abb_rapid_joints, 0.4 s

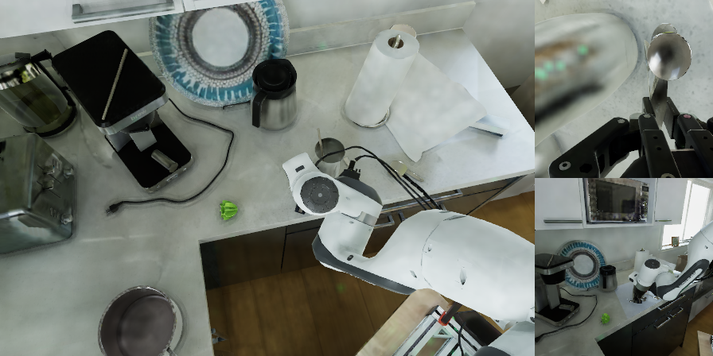R joints -10 2 -4 -139 -43 161 -6, 557 -139 49, 32 -31 -90, -45 78 -43, 15. Camera 305 210 930, 35 -29 -89, -65 -76 -1
MoveAbsJ [-10.1,1.6,-3.5,-138.6,-43.3,160.9,-6.2], vmax, fine, tool0;
g_MoveTo 15.2;

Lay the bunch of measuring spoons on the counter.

MoveAbsJ [-10.8,3.2,-4.7,-139.4,-47.4,164.8,-2.8], vmax, fine, tool0;
g_MoveTo 0.2;
